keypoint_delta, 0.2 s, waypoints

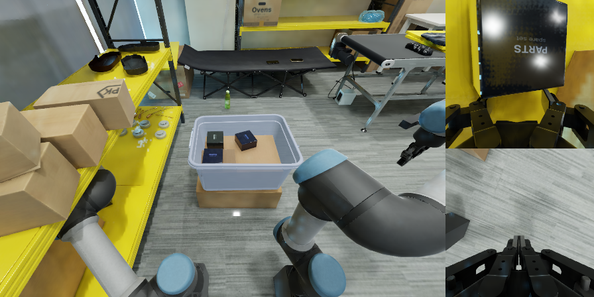R 675 537 441, 0 100 0, 91 0 41, 1. L -821 966 516, 33 88 -35, 44 -47 -76, 60. Camera 1240, -1 72 69, 100 2 0

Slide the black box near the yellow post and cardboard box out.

R500500500504499502496499498 L531509523526483501540491515
